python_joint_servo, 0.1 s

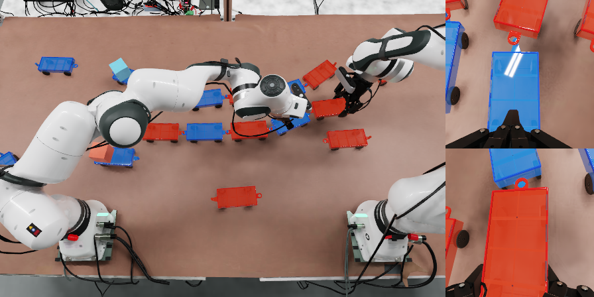R joints -14 24 15 -129 18 133 -114, 448 -449 37, -29 32 -90, 95 22 -23, 72. L joints -39 67 -39 -66 49 139 -20, 385 -226 59, 14 -32 -94, -91 -40 1, 0. Camera -93 17 1041, 34 1 -94, 0 -100 -1
right.servo_j([-0.243, 0.414, 0.265, -2.251, 0.309, 2.325, -1.993])
right.gripper.move(0.072)
left.servo_j([-0.683, 1.175, -0.676, -1.154, 0.863, 2.431, -0.344])
left.gripper.move(0.000)

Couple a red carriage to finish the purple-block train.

right.servo_j([-0.251, 0.419, 0.273, -2.271, 0.320, 2.367, -2.031])
right.gripper.move(0.032)
left.servo_j([-0.699, 1.195, -0.664, -1.129, 0.868, 2.429, -0.350])
